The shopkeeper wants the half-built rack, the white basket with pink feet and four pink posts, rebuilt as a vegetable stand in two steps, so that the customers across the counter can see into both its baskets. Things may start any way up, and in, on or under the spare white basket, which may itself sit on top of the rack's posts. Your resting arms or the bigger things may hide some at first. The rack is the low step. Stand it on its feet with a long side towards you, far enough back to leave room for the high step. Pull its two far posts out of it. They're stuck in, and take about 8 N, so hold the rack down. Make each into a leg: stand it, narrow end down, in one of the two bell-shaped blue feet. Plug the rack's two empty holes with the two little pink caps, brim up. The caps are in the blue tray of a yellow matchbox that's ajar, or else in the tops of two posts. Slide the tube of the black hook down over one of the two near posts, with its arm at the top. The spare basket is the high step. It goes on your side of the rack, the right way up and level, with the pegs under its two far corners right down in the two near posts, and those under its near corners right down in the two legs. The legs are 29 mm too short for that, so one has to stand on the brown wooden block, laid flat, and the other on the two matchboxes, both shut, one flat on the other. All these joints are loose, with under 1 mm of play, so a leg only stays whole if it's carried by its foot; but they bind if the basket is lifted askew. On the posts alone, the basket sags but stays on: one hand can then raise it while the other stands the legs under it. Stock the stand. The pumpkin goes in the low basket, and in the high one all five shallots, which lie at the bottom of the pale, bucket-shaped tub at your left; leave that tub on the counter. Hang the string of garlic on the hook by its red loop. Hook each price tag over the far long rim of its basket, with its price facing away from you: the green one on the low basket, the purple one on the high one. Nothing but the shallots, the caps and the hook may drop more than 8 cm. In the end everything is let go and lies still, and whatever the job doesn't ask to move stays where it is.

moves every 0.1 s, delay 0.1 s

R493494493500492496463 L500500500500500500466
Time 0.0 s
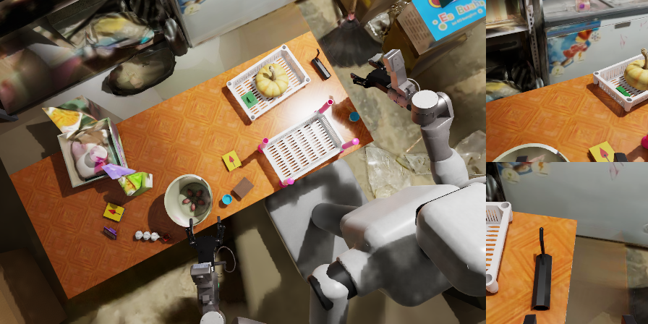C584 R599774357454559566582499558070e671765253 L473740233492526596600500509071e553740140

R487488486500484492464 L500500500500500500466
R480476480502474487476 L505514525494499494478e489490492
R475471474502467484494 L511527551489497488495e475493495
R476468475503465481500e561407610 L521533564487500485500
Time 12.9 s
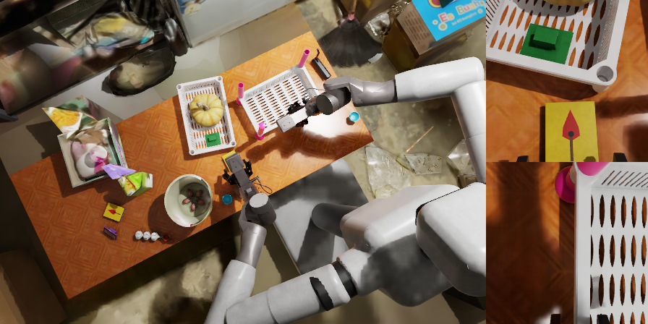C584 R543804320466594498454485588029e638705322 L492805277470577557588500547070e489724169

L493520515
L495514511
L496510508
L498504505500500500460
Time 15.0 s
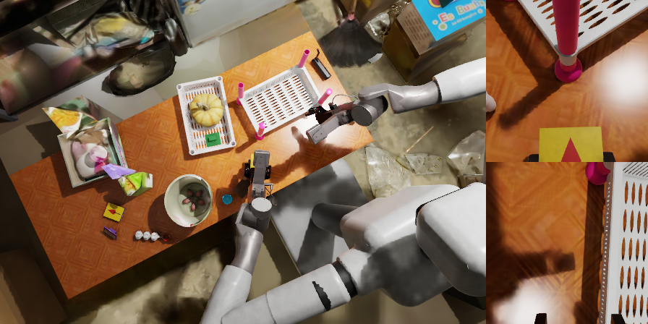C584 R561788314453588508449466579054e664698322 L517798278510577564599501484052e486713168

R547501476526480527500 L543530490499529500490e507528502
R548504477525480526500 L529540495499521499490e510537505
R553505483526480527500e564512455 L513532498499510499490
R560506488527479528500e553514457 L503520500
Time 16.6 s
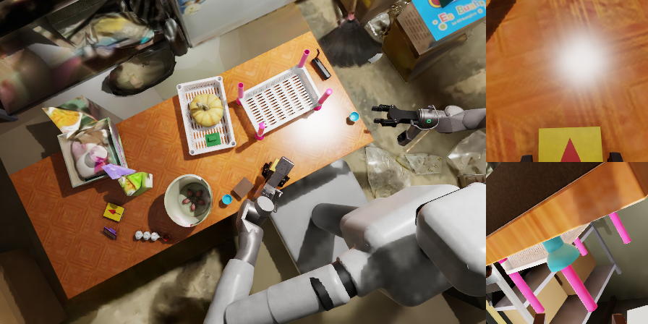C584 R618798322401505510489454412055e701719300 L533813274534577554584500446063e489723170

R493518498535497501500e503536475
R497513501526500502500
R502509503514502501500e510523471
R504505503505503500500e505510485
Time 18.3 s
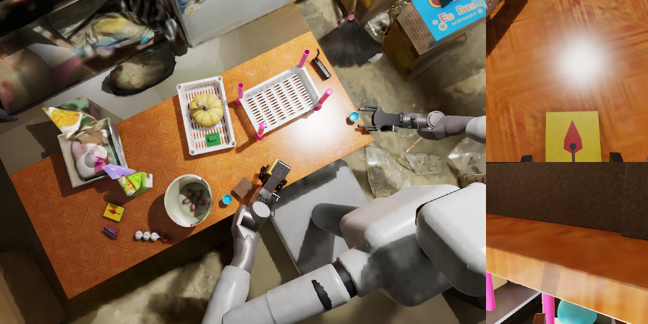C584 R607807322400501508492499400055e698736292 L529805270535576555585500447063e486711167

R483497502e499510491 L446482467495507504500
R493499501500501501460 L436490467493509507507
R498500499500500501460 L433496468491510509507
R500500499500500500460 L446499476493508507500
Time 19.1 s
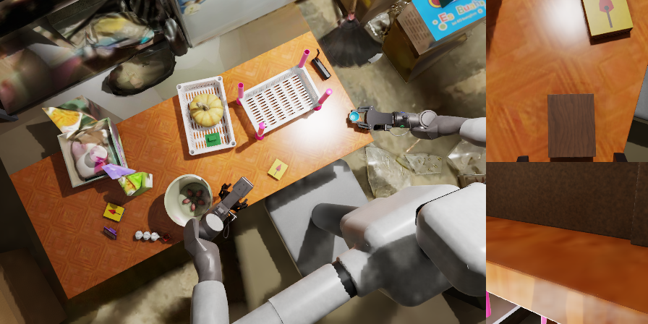C584 R601807323400500508492500400035e697739290 L495797251534586537573500432070e485684167

L500501498
L500501498
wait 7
L503507503
L505515506
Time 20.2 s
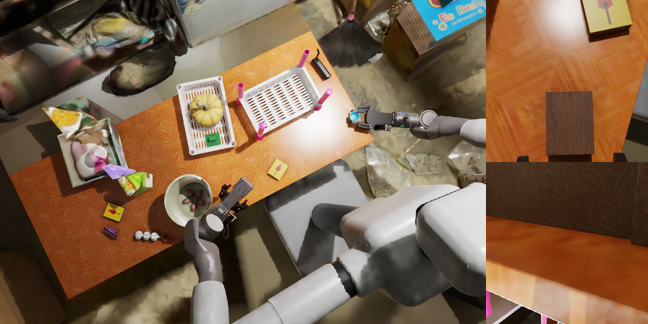C584 R601807323400500508492500400035e697739289 L495798251534587536573500432070e485686167

L509523510
L510527512
L511525512
L509521511
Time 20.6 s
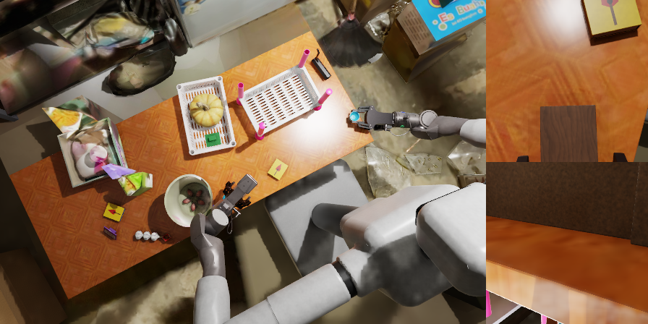C584 R601807323400500508492500400035e697739289 L499807254534587536573500431070e485698166

L505515509
L503510507
L500505504501500500460
L500502501500500500460
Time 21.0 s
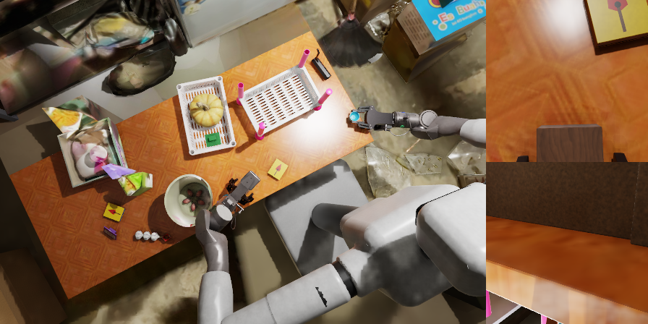C584 R601807323400500508492500400035e697739289 L501813256534587536573500432070e485707166

L499500500500500500460
L500500500500500500460
L500500500500500500460
L499501500500500500460
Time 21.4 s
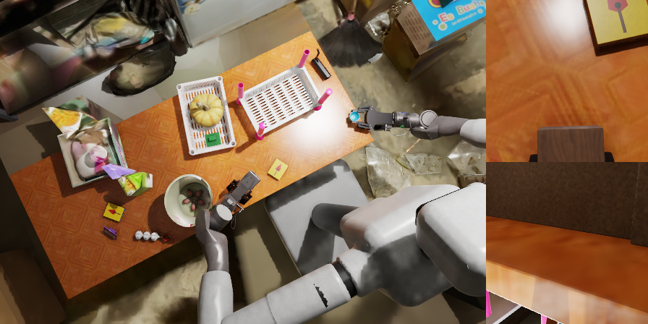C584 R601807323400500508492500400035e697739289 L501813257534586537573500431050e485707166

L507485504
L514469508500501500490
L534466521501505500490
L551473530501507500490
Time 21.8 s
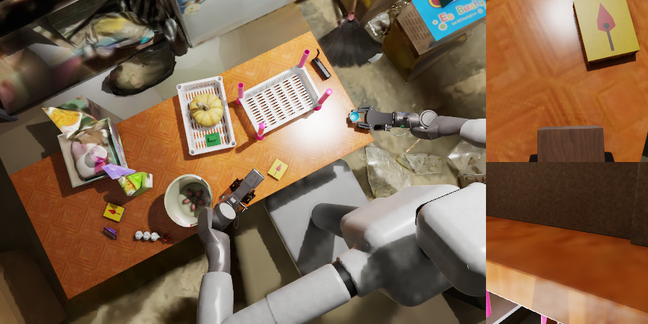C584 R601807323400500508492500400035e697739289 L506807258535587535572499430050e485705167

L565479537502507499490
L565483538503507499490
L567490537503507498490
L567496537502507498490e518563539
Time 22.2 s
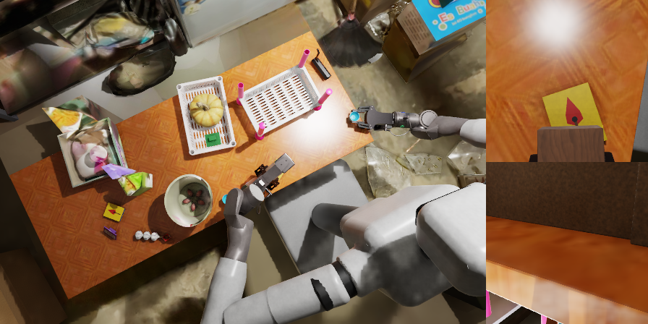C584 R601807323400500508492500400035e697739289 L529801271537588531565500424050e488722173

L568501536501507498490e522559546
L568503536501507498490
L566506534501507499490
L566507534501507499490
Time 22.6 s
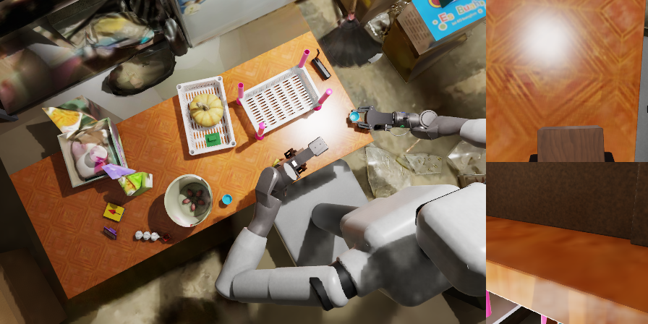C584 R601807323400500508492500400035e697739289 L554802284540587529557500418050e496743191

L565508533500507499490
L564508533500507499490
L556513528500507499490
L547518524500505500490
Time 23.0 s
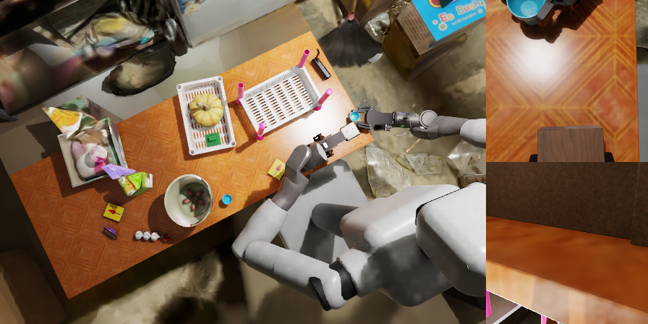C584 R601807323400500508492500400035e697739289 L580806297544586525549500413050e507753212

L525519514e525511515
L509517504e515509500
L501511499499500499514
L500503500500500499513
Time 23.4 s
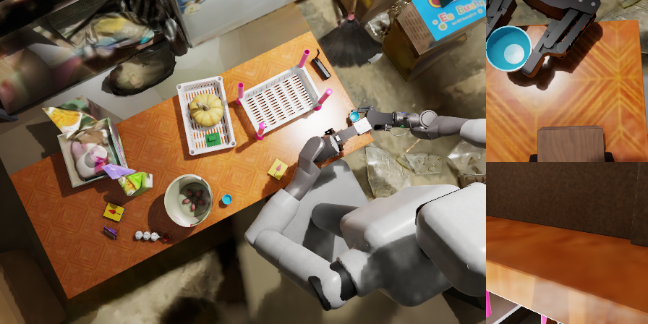C584 R601807323400500508492500400035e697739289 L589812302544587523546501411050e515757218

L500500501500499500511
hold
hold
hold
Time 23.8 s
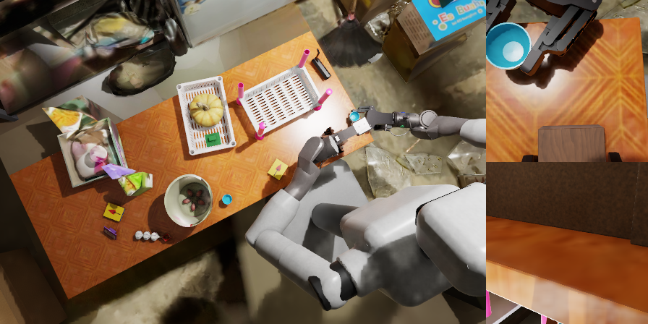C584 R601807323400500508492500400035e697739289 L589813302544587523546500411061e515757218

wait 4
R500490500491500500490 L495490498
R500480500481500501490 L490480495
R502477501469500502490 L473472488506496497500
R501480502459500503490 L460470482512491494500
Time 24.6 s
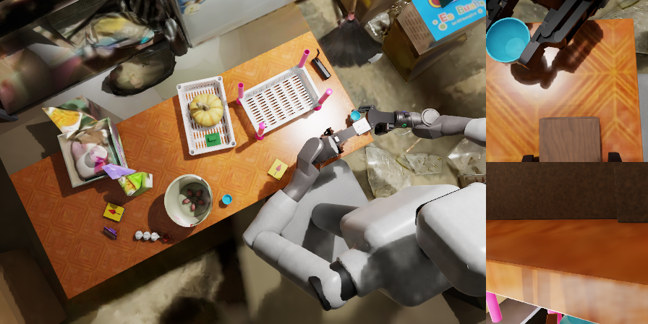C584 R601802322400501508492478403035e700735289 L586807300545586525547502412061e513756213

R500483501457500503490 L447477471518485491500
R500484502457501503490 L442480466523482488500
R500487503456502503490 L438487458522483491495
R500489503456502502490 L437489457521485494495e500444404
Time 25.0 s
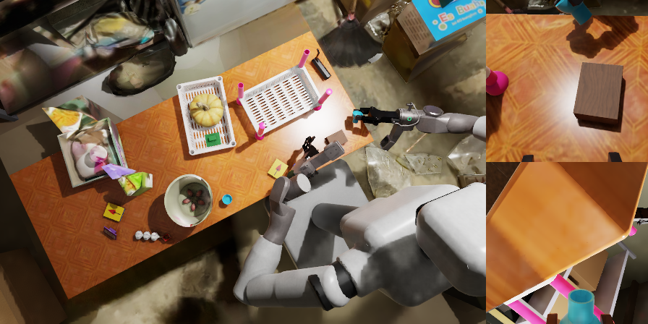C584 R601797322400503509493422438035e703730290 L565795292547565559566519427061e506749178

R499492503457502502490 L439492456520491503500e495436431
R498494504457503502490 L438496456519495511500
R497497504457503502490 L441497456518503523500
R496499504457503502490 L440501455517507532500
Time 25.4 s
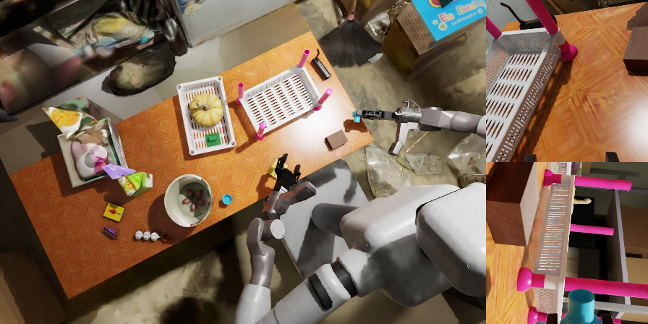C584 R600795323401506510495400501035e705727290 L539788278535543583569548446057e503725151

R496503505457505501490 L445501458515510538500e494451489
R495505504456505501490e500504497 L446503459512511541500e515473478
R495509502456505503490e497508497 L444501460513509542500
R495512502457506504490 L441501461514508543500
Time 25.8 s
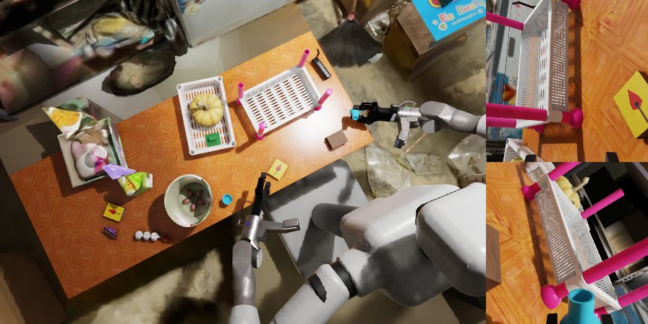C584 R598796325401510512499423563035e705728290 L517786262525538589520588457057e502708144

R495519501457505503490 L444504460514507542500
R495520502457506504490 L445506459515505543500e531517483
R496524502460506503490 L452518454517499542500e536534486
R496528501463505503490 L456525452521493540500
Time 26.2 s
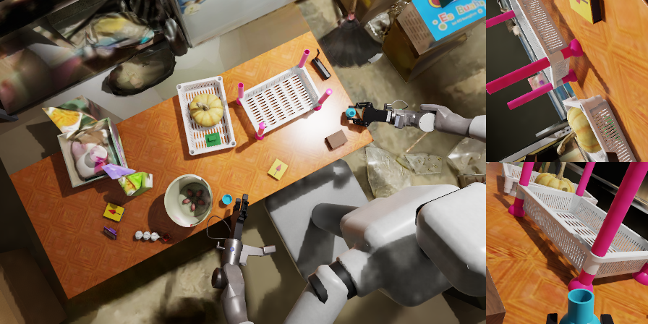C584 R596804325402513514510475596035e701732291 L496787246513528595456588481057e513711138

R497523501480502502490e487517498 L474533463517495540500
R498518501496500500490e491516494 L483535477513495542500
R501510503500501500515 L491528494510498544500
R501503501500500500515 L495525503506500546500
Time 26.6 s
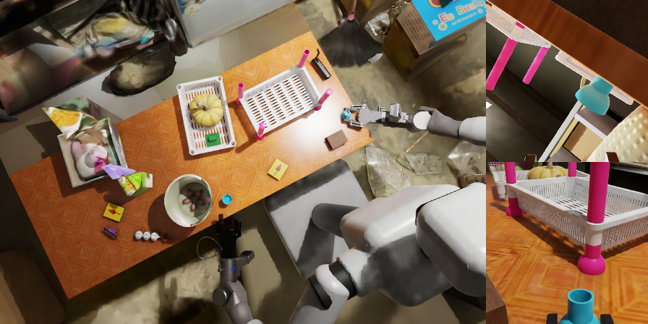C584 R595812326402514513513500599035e697737291 L487798232498507600412547495057e525730139

R501500501500500500513 L495516506504501536500
L495512505503500525500
L497507503502499513500
L498503502501499503500
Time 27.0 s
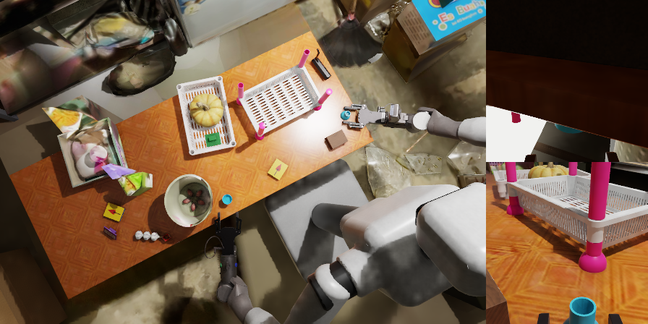C584 R595812325402514513513500599049e696738291 L486804234498500600400501498057e528741145

hold
hold
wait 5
L499503512
L499507524
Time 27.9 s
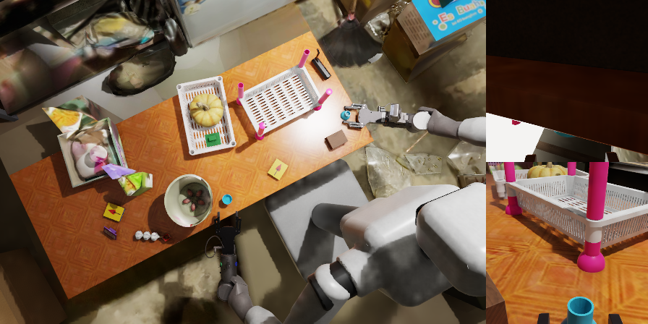C584 R595812326402514513513500599049e696738291 L486805235498500600400500498057e528742147

L499505529
L500503528
L500500521
L500498516
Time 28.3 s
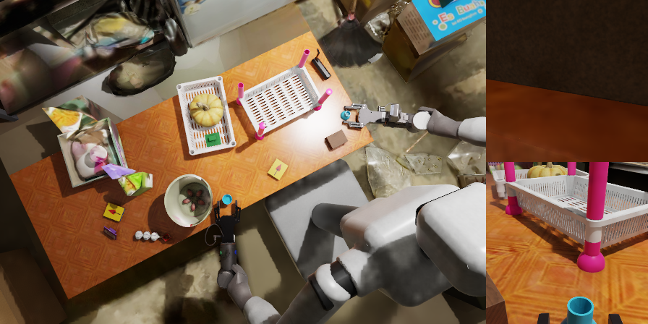C584 R595812326402514513513500599049e696738291 L486808245498500600400500498057e527746150

L500499508500500499460e505504502
L501499504500500499460e506503501
L499498501501499500460
L499499500500499501467
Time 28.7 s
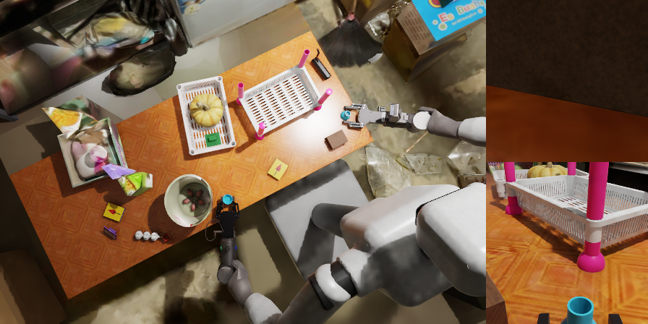C584 R595812326402514513513500599049e696738291 L486808248498501600400501498034e528747151

L499499500500499500467
L499499500500500500467
hold
hold
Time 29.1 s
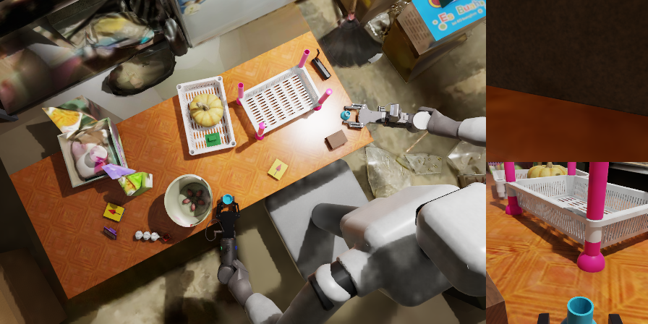C584 R595812326402514513513500599049e697737291 L486808248498500600400500498034e528747151

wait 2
R509497499 L499489500500499491490
R519494497 L499479500500499481490
R520479499498502496500 L503478500501501468490
R516466501496505493500 L504482499501501459490
